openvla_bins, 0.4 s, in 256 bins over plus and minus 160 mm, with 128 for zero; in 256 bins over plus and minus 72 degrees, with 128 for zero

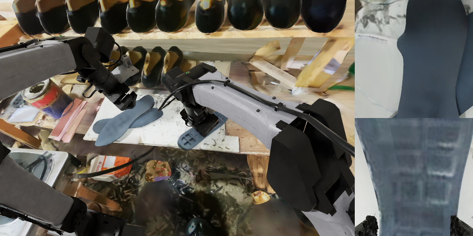R 82 29 601, 23 41 88, 67 59 -45, 54. L -185 -70 608, 16 29 94, 73 61 -31, 94. Camera 556, -11 -55 -82

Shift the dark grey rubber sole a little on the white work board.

126 127 124 129 128 129 0 128 128 128 128 128 128 255
